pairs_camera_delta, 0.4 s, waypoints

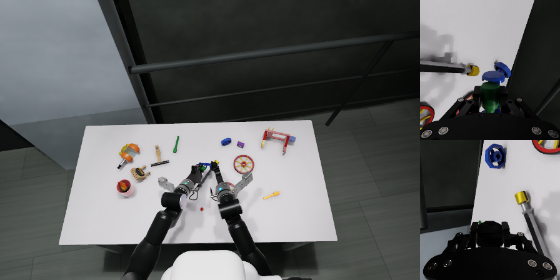R 26 125 1228, -18 -52 84, 22 81 55, 30. L -42 133 1239, 35 -38 85, -14 -92 -36, 20. Camera 1277, 0 -46 -89

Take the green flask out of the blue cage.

R: position x=+0 y=+0 z=+0 rotation rx=+0.0 ry=+0.0 rz=-0.1 grip=-15 | L: position x=-4 y=+7 z=-8 rotation rx=-0.1 ry=+0.0 rz=-0.1 grip=-16
